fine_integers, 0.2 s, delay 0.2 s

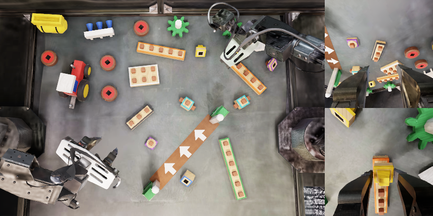R 261 -232 48, 1 1 -100, 69 -73 0, 31. L -21 143 149, 33 -21 -92, 54 84 0, 45. Camera -6 -8 861, 12 1 -99, 0 -100 -1
26075,-23227,4827,-29152,-11621,-238,3067,-2099,14337,14921,7754,26415,-1544,4523

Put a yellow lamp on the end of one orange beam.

25988,-22259,4410,-28892,-11653,-73,0,-2121,14351,14924,7769,26411,-1545,4548
